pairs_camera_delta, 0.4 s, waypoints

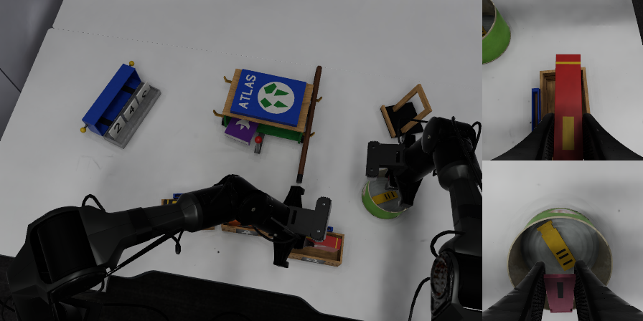R 308 43 892, -9 36 93, 18 -91 37, 19. L 128 144 823, 59 38 71, -24 92 -30, 20. Camera 944, 0 -38 -92

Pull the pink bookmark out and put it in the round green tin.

R: position x=+0 y=+0 z=+0 rotation rx=-0.2 ry=+0.1 rz=+0.1 grip=-18 | L: position x=+11 y=+7 z=+9 rotation rx=-4.8 ry=-1.4 rz=-3.0 grip=-20
